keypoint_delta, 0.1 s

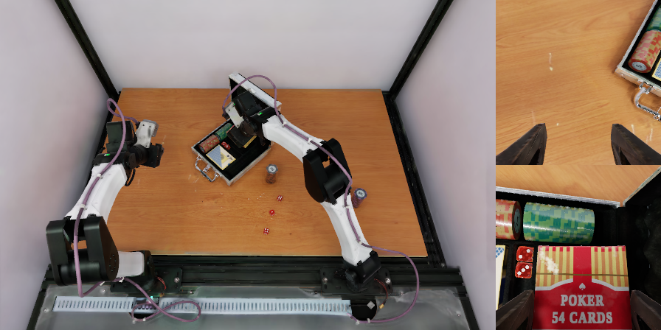R -32 867 668, -29 82 49, 68 -19 71, 65. L -302 799 546, 15 72 68, 97 2 -23, 46. Camera 952, -1 85 52, 100 1 0

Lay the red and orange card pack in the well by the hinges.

R500518498510500506498505490 L500500500496500501505500499
